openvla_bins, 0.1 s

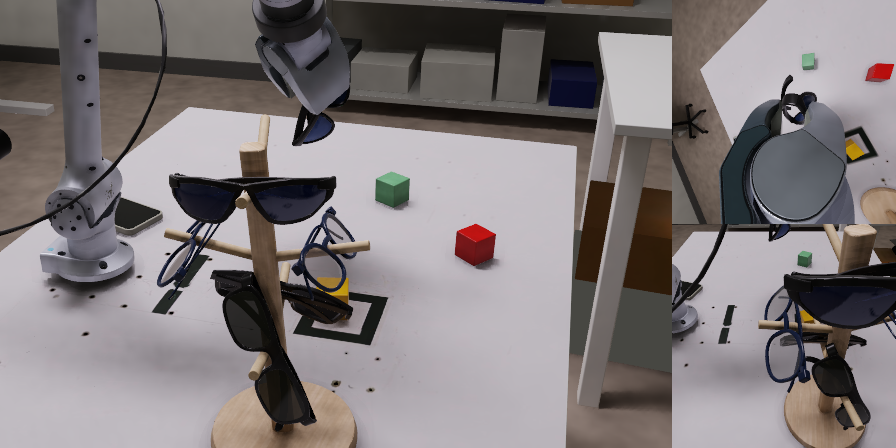R -33 -188 1098, 13 48 87, 70 58 -42, 42. Camera 594, 0 -88 -48

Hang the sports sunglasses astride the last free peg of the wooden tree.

129 127 112 121 132 112 77
